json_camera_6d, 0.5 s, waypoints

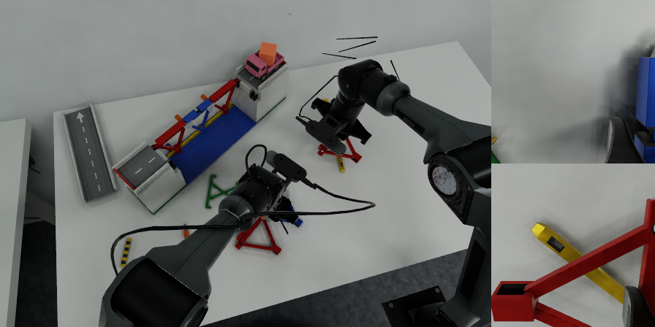R 207 -63 789, 0 43 90, -73 -61 29, 18. L 58 92 761, 15 25 96, 77 58 -27, 36. Camera 740, 0 -43 -90
{"right": {"position": [0.207, -0.063, 0.789], "rotation": [-0.678, 0.663, -0.317, -0.735, -0.611, 0.294], "gripper": 0.018}, "left": {"position": [0.058, 0.092, 0.761], "rotation": [0.618, -0.779, 0.104, 0.771, 0.575, -0.273], "gripper": 0.036}}

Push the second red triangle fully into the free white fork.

{"right": {"position": [0.207, -0.063, 0.789], "rotation": [-0.678, 0.663, -0.317, -0.735, -0.611, 0.294], "gripper": 0.004}, "left": {"position": [0.057, 0.057, 0.690], "rotation": [0.618, -0.780, 0.099, 0.771, 0.576, -0.272], "gripper": 0.037}}
